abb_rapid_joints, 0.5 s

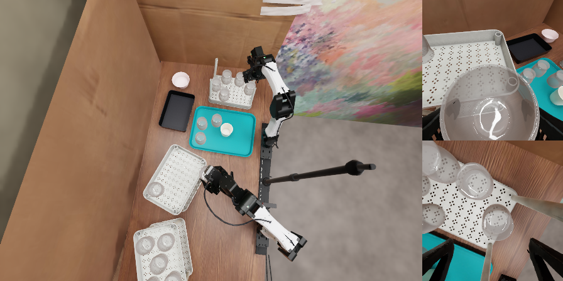R joints -68 101 94 -72 -2 1, 146 -600 195, 10 -21 -97, -93 -38 -1, 82. L joints -37 79 83 -39 -5 -4, 340 20 345, 71 -42 -57, -50 -86 1, 70. Camera 314 125 1310, 3 -27 -96, -99 -11 0
T_ROB_R: MoveAbsJ [-67.9,101.3,94.3,-71.9,-1.8,0.8], vmax, fine, tool0;
T_ROB_R: g_MoveTo 82.3;
T_ROB_L: MoveAbsJ [-36.5,78.6,82.9,-39.1,-5.2,-3.8], vmax, fine, tool0;
T_ROB_L: g_MoveTo 70.4;

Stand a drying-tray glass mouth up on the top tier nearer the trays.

T_ROB_R: MoveAbsJ [-68.3,102.8,91.0,-71.7,-1.3,0.8], vmax, fine, tool0;
T_ROB_L: MoveAbsJ [-35.9,78.8,85.6,-37.8,-5.5,-3.2], vmax, fine, tool0;
T_ROB_L: g_MoveTo 51.7;
